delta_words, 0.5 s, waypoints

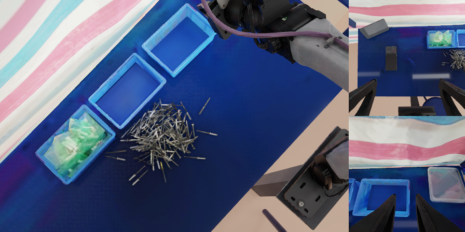R 67 810 389, -53 69 49, 68 0 73, 28. L -223 641 -127, -36 88 33, 69 1 72, 90. Camera 959, 0 98 19, 100 0 0

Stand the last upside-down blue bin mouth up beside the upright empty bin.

R right 35 up 40 near 50 tipnear 9 tipright 9 open 1
